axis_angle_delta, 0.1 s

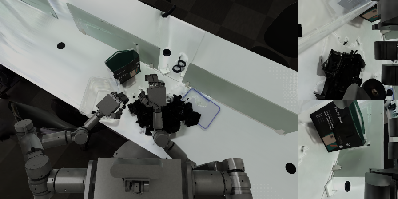R 498 -17 369, 58 44 -68, -80 46 -38, 55, tips -60 -59 141, -73 -122 139, -49 -141 138, -6 -90 63. L 421 133 239, 7 -36 -93, 93 -31 19, 23, tips -56 91 120, -60 124 119, -31 134 120, -11 105 32. Camera 46 -25 1348, 35 -1 -94, 2 -100 1

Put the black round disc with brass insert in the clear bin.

right position: 0.0 0.0 0.0; rotation: 0.96 0.09 0.28 0.1; gripper: 5.7; thumb: 0.1 -0.1 -0.1; index: 0.0 0.0 0.0; middle: 0.0 0.0 0.0; ring: 0.0 0.0 0.0
left position: 0.7 0.9 0.3; rotation: -0.19 0.36 0.91 1.2; gripper: 2.2; thumb: 0.0 0.0 0.0; index: 0.0 0.0 0.0; middle: 0.0 0.0 0.0; ring: 0.0 0.0 0.0
